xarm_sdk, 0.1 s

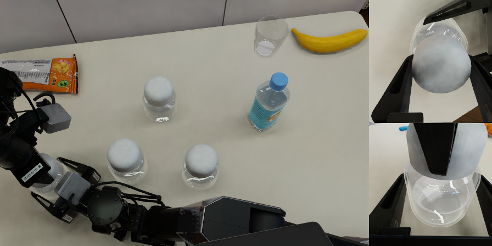R 267 286 45, 61 79 -5, 79 -61 0, 76. L 274 288 91, 4 -7 -100, -82 -57 1, 61. Camera 38 52 664, 44 -7 -89, -16 -99 0
right.set_servo_cartesian([267.2, 285.5, 45.0, 177.2, -87.0, 55.4])
right.set_gripper_position(663)
left.set_servo_cartesian([274.1, 288.0, 91.1, 179.5, -4.7, -54.9])
left.set_gripper_position(527)

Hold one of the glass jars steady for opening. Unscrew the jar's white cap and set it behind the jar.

right.set_servo_cartesian([270.2, 284.5, 45.0, 174.2, -87.1, 58.0])
right.set_gripper_position(508)
left.set_servo_cartesian([275.6, 287.7, 90.3, 179.9, -5.1, -39.3])
left.set_gripper_position(388)
